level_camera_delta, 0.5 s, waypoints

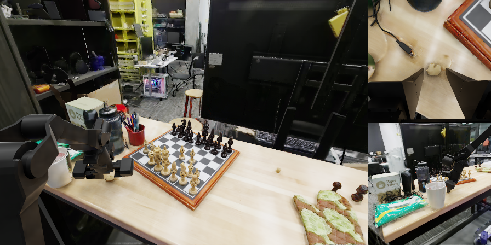R -254 502 479, -5 93 36, 99 1 12, 46. Camera 524, 2 48 88, 100 -4 0

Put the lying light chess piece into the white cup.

R500504503501500500454
